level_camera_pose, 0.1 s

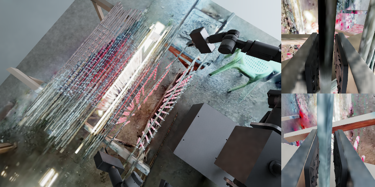R 336 860 473, -38 87 32, 67 49 -56, 10. L -222 843 -222, -49 79 37, -62 -61 49, 11. Camera 1544, 0 99 15, 100 0 0
R584715368462587532567549444010 L445711195451579537438439549011

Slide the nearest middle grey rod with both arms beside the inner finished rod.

R584715368462587532567549444000 L445711194451579537438439549006
